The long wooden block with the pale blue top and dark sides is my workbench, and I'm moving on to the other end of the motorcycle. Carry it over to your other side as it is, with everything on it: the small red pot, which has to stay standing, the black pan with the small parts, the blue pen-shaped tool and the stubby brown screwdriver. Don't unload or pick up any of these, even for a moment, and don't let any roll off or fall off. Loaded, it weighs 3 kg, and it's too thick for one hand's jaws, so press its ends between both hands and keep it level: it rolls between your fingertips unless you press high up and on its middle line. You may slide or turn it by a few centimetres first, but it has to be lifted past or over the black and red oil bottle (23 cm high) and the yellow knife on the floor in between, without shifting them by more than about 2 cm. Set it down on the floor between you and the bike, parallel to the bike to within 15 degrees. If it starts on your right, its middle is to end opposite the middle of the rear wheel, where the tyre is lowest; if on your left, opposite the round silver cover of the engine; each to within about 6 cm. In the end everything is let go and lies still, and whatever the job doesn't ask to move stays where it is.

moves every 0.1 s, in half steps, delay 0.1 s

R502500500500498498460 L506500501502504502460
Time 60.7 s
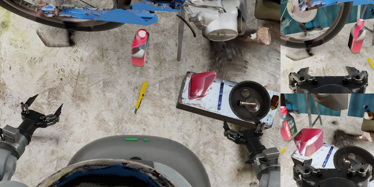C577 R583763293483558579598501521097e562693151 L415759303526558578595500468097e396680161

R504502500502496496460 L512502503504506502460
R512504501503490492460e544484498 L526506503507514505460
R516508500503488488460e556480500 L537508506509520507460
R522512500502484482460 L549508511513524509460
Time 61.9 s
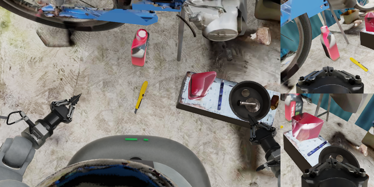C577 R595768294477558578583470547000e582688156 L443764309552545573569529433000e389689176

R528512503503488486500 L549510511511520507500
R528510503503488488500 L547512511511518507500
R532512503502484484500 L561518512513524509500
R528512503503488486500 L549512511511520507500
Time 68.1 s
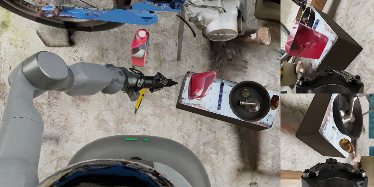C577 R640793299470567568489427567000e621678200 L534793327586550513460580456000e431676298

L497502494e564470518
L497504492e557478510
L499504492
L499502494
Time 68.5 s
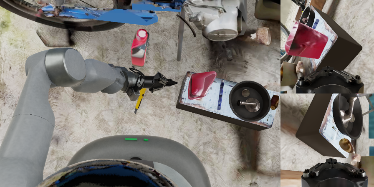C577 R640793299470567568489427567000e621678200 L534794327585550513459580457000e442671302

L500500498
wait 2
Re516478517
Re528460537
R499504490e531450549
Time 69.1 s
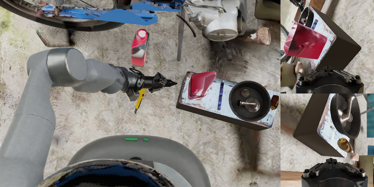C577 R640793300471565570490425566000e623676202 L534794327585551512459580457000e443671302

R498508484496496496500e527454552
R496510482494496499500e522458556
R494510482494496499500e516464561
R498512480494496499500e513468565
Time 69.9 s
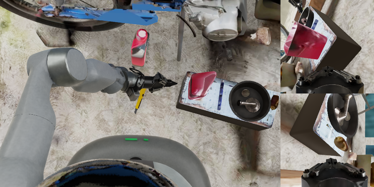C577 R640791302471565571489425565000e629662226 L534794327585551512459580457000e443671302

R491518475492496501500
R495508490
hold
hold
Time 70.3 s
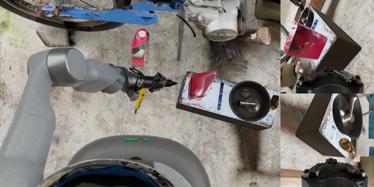C577 R640793299470567568488427567000e628662231 L534794327585551512459580457000e443671301

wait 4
R488514503504500500500 L508516497
R479524506506500497500 L514528495
R472528505504500500500 L513530493e486542479
R480518506 L506520501502498500500e474534482
R486508503 L507508509
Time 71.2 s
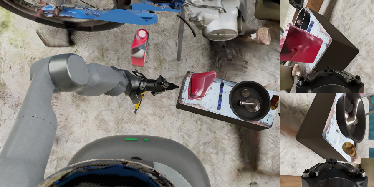C577 R636797300470565570488425565000e627665232 L536798325586550511459580457000e443676299

R486500505 L512504503
R490500503 L510502499
Le479510494
Le477510494
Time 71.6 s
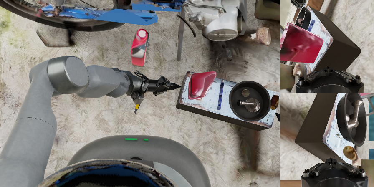C577 R634798301470565570488425565000e627666232 L538799325586550512459581457000e442678298

R496498502 L502500504
R490498503 L510500499
R484500504502500502500 L512500495
R484500504 L511498493e481514492
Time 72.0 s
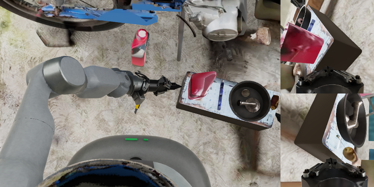C577 R633798301470565570488425565000e627665232 L539799325586550513459581457000e440679297

R488500503 L509500493e475518488
R488500501 L510498495
R488500501 L508498495
R490500501 L508498495
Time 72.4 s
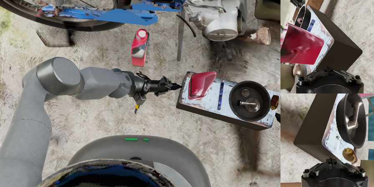C577 R632798301471565571488424564000e627665232 L540799325585551514459580457000e437681296

R490500501 L508498495
R490500501 L508498495
R488500501 L508498495
R488500501 L508498495
R490500501 L508498495
R490500501 L508498495
R490500501 L508498495
R490500501 L508498495
R490500501 L508498495
R490500501 L508498495
R461502508501496506500 L530488477495504494500
R433506515501494512500 L552478459495506490500
R433504515501496512500 L550480461495506490500
R418502522504494516500 L568468453495508488500e503516490
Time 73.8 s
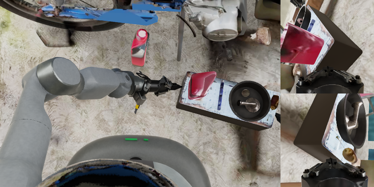C577 R632798301471565570488424564000e627665232 L540799325585551513459580457000e437681296

R398500528504492520500 L587456441492508485500e503518488
R401492532506492521500 L591446443492506483500
R401484536508490521500 L595436444492508483500
R403476536508490521500 L595430444492508483500
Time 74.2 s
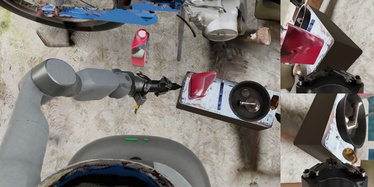C577 R632798301470565570488425564000e627665232 L540799325585551514458580457000e433682295

R405470540508490523500 L597424444494508480500e502504498
R406460544510490523500 L597418446494508479500e496504496
R410454545512492521500 L599412448492506479500
R400452548512492519500 L589412447492506479500
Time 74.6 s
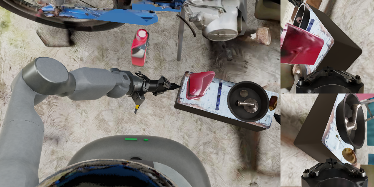C577 R630796300465564569488424564000e627665232 L538797324584553514457580457000e429681295

R388454547510492519500 L577412448494506479500
R366458548510490523500 L558418452494506479500
R368466545510492521500 L560426456494508480500e485502495
R358470548510492519500 L554430460496508480500e481502494
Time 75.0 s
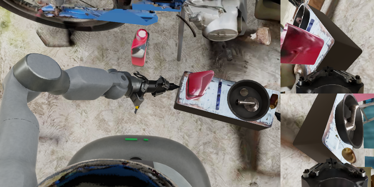C577 R628792301461562569488423562000e628663232 L536793323584553515458579456000e425679296

R348470549508490519500 L543430466496504478500
R500500500500500500500 L500500500500500500500
R500500500500500500500 L500500500
R494496501501500508500 L496500502
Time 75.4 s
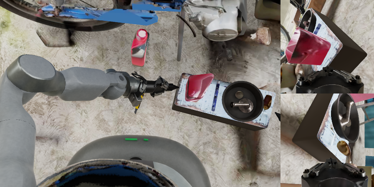C577 R629792301461562568487423563000e628663232 L535792322584552514458580456000e422679295

R539502488 L494502503
R539504492e498508500 L494504505
R520502498 L494504505
R512502497 L494502503
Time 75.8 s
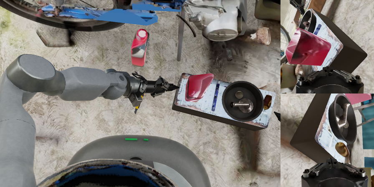C577 R630792300459561568490423563000e627664232 L535791322584552514458580457000e422679296

R514500497 L494502503
R514500499 L494504505
R514500499 L494504505
R510500497 L492504505
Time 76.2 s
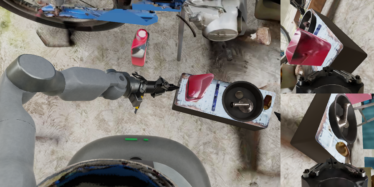C577 R630792300459561568490423563000e627664232 L535791322584552514458580456000e422678296

R510500497 L494504505
R510500497 L494504505
R508500497 L494504505e519486512
R510500497 L494504505e541470526
R510500499 L492504505e553462529
R508500499 L490506503e557464524
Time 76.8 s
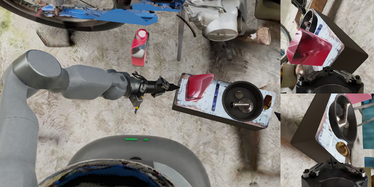C577 R630792300459561568490423563000e627664232 L536791322585551514459580456000e427675299

R508500497 L490506501e560468520
R508500497 L492506501e564472516
R510500499 L492506501e565474512
R510500499 L494506501
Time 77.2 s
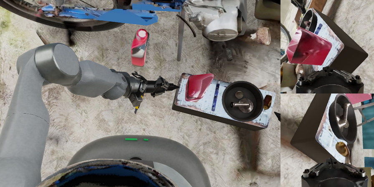C577 R630792300459561568490423563000e627664232 L536791322584552515459580456000e439669303

R510500497 L492504503
R508500497 L493502507
R508500497 L495502507
R508500499 L494502505
R510500499 L495502507
R510500497 L495502507
R510500497 L495502507
R510500499 L495502507
R510500499 L495502507
R510500497 L496502504
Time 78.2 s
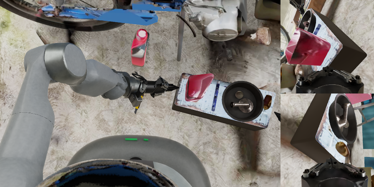C577 R630792300459561568490423563000e627664232 L535792322584552514458580456000e443667303

R508500497
R508500497
R508500497
R518500496498502496500 L490500503502500498500
R525500493497502494500 L482500506
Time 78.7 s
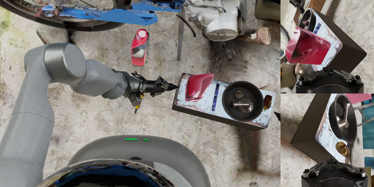C577 R630792300459561568490423563000e627664232 L535792323584552514458580457000e442667303

R527504491497502494500 L479510506504498498500e459522490
R529512489495500494500 L483514508506498497500e454534484
R523520488493500493500 L487522511504496498500
R515526490493502493500 L497522514506498497500
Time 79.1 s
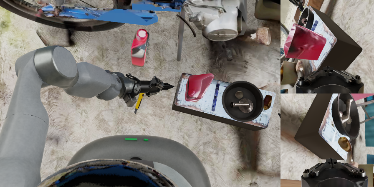C577 R635793298462564567488425565000e627664232 L530794324585550517460581458000e436672301

R502526496495502494500 L507522509506500495500
R494524497496500496500 L513520505e488540477
R496514498 L509510505504500498500e478530482
R498508498 L507500509
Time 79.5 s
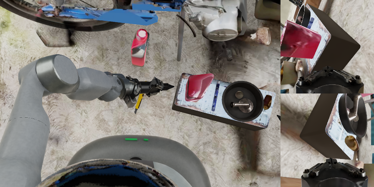C577 R635797298464567565486427567000e627666233 L531799325586548518461583461000e436678298

R498506498 L510502503
R500504500 L510502499
L506500497e490506497
R498502502 L508498495e485506495
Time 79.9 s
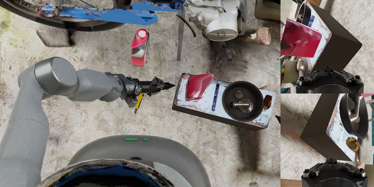C577 R634798298464567565486427567000e626666233 L532799326586548519462584461000e435680297

R492502503 L512496495
R488500505 L517496490
R490500505500500500500 L517496488498502498500
R494500505 L515496488e487512491
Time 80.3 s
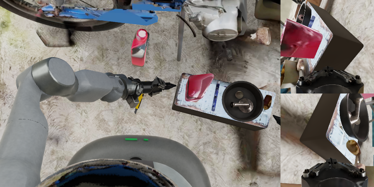C577 R631799298464567565486428568000e627666233 L534799326586548519462584461000e433681296

L509498493e485510491
R502498502 L504498500
R506498501
R506498501
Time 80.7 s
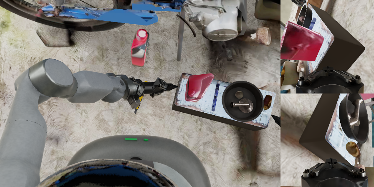C577 R630799298463567565487428568000e627665233 L535798325586547519462584461000e432682295

R508500501
R508500501
R508500501
R504500502
R504500502
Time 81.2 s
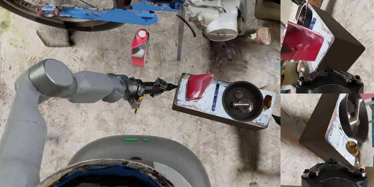C577 R630799298463567565486428568000e627665233 L535798325586547519463584461000e432682295

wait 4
R498494500500500502500
R492488501
R492490501
R494496501
Le485508493
Le485508493
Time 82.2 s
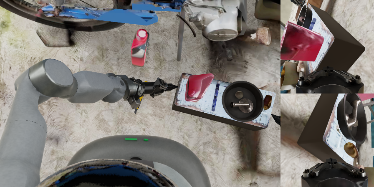C577 R629797299463567565487427568000e627664233 L535798325586547518462584461000e432682295

R494498501 L502498498
R488500503500498502500 L506496495
R484500504 L508496495
R484500506 L509496493
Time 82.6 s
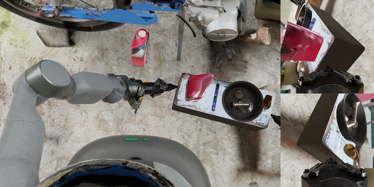C577 R628797299462567564487427568000e627664233 L535798324586548519462584461000e430683294

R484500504 L509494491e487508491
R490500501 L509494491e487508491
R490498501 L509494493
R490500501 L509494493
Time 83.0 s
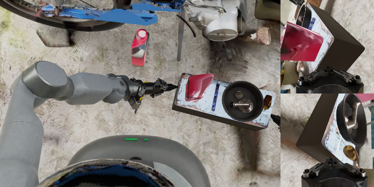C577 R627797299463567564486427567000e627663233 L535798324586548519462584461000e428684293

R490500501 L509494493
R490500501 L509494493
R490500501 L509494493
R490500501 L509494493
R492500501 L509494493
R492500501 L509494493
R492500503 L509494493
R492500503 L509494493
R492500501 L509494493
R492500501 L509494493
R463500510501498508500 L532486475497506494500
R433500517501496514500 L556476456495508490500
R433500517501496512500 L554476458495508490500
R416496524504494516500 L573466448493510487500
R397492532506494520500 L592452436492512483500e517514492
R399486536506492521500 L596444438492510483500e513514493
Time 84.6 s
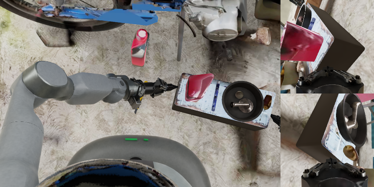C577 R627797299463567564486428568000e628663233 L535798324586548519461584461000e428684293

R400480540508492523500 L602436439492508481500
R400476540508492523500 L602432439492510481500
R402472542508492523500 L602428439494510480500
R402468544508492523500 L602424439494510480500
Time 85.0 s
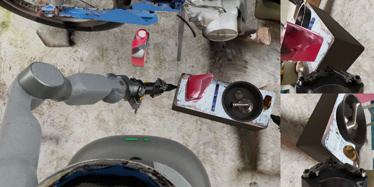C577 R627797299461567563486428568000e627663233 L535798324585549519461583461000e426685293

R406468548510494521500 L604426439494510479500e512510495
R404466550510494521500 L605424441494510479500e509512493
R406468548510494519500 L607426441492508477500
R408472547510496519500 L609426441494510477500
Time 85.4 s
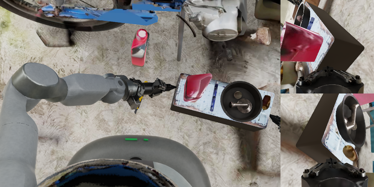C577 R625796299458566562486427567000e627663233 L533798324584550519460583461000e423685292

R410474545510496519500 L611428443494510477500
R408474545510496519500 L609428443494510477500
R408476543508496519500 L609428443494510477500
R408478543508496519500 L609426445494510477500e521514494
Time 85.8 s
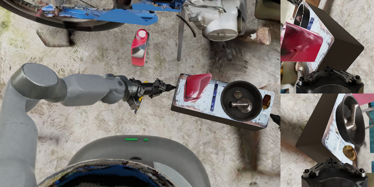C577 R626795299458565563486427567000e627663233 L533798324584550519460583461000e422685292

R408478541508496519500 L609426445494510477500e519516492
R398472544508494519500 L599422446494508477500
R390468547508492521500 L591418445494508479500
R378464548510492521500 L579420446494508479500
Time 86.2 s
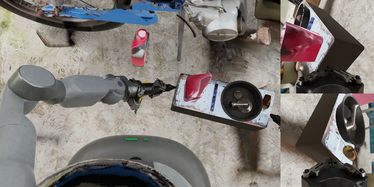C577 R625795299457565562486427567000e627663233 L533797323584550520460583460000e420686290

R371466553510492519500 L571418449494508477500
R373468553510494519500 L574422452496508476500
R363470554508492521500 L566424459496508476500
R500500500500500500500 L500500500500500500500
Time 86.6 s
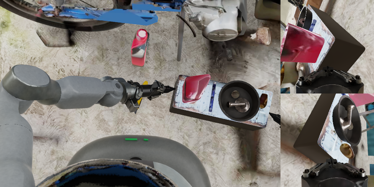C577 R627793299455564562486426566000e627664234 L533794321585549520462583460000e417685290

R500500500500500500500 L500500500500500500500
R495498507
R516500496
R508500497
